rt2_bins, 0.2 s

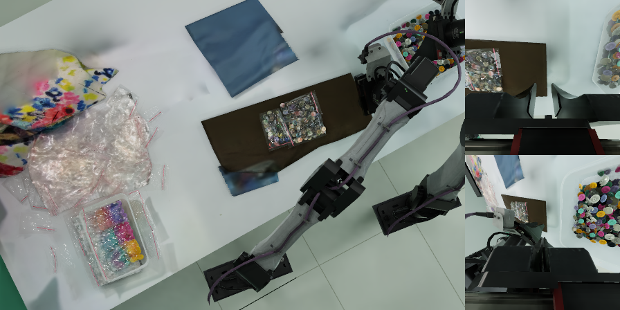R 330 -314 151, 29 60 -74, -3 -77 -64, 0. L 294 -203 52, 47 5 -88, 1 -100 -5, 34. Camera 126 217 1365, 12 -4 -99, -36 -93 0

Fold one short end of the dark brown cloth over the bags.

0 128 128 128 128 128 128 255 128 128 128 128 128 128 156
